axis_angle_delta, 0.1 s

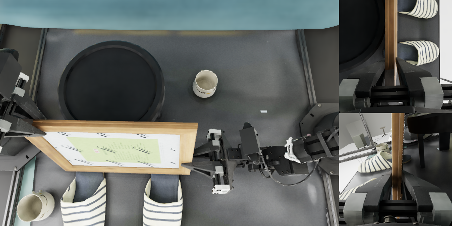R -76 -34 108, -3 100 3, 96 4 -26, 13. L -32 254 247, -19 -50 -84, -97 -1 23, 13. Camera -128 -2 681, 29 2 -96, 1 -100 -1

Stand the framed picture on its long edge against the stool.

right position: 0.9 0.0 -0.4; rotation: -0.35 -0.36 -0.87 1.6; gripper: 0.0
left position: -0.2 -0.3 -0.1; rotation: -0.04 0.99 -0.16 0.8; gripper: 0.0
